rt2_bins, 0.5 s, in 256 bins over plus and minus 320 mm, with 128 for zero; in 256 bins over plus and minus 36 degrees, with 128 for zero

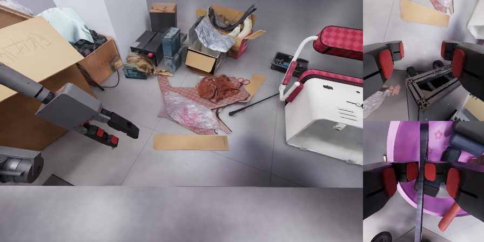R 21 -764 104, 3 5 -100, -97 -26 -4, 2. L 461 242 374, 0 -54 -84, 1 -84 54, 106. Base. Camera 139 0 969, 57 0 -82, 0 -100 0

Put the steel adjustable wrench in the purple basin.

0 128 128 125 128 128 128 255 128 128 128 128 128 128 0 128 128 128
